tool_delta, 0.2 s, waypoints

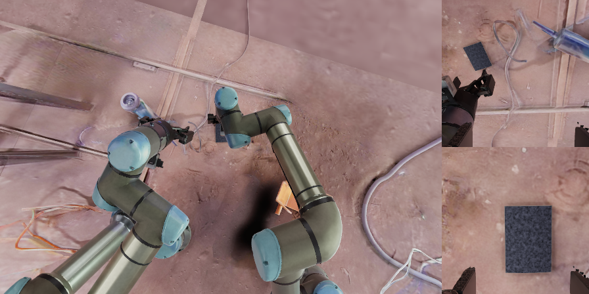R 21 1149 315, 0 100 0, -100 0 -1, 82. L -143 820 220, 14 89 43, -95 -1 32, 88. Camera 1239, 0 98 18, 100 0 0

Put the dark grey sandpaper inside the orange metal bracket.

R496508508500501499501
